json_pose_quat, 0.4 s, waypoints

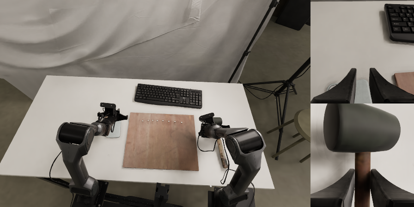R 338 -319 45, 39 -48 -78, 4 -84 54, 19. L 418 255 79, 82 -7 -57, -8 -100 0, 16. Camera -104 15 946, 56 2 -83, 5 -100 1
{"right": {"position": [0.338, -0.319, 0.045], "rotation": [0.270, 0.941, 0.077, 0.188], "gripper": 0.019}, "left": {"position": [0.418, 0.255, 0.079], "rotation": [0.019, 0.886, -0.037, 0.462], "gripper": 0.016}}

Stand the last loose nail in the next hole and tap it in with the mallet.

{"right": {"position": [0.337, -0.322, 0.045], "rotation": [0.277, 0.940, 0.075, 0.185], "gripper": 0.000}}
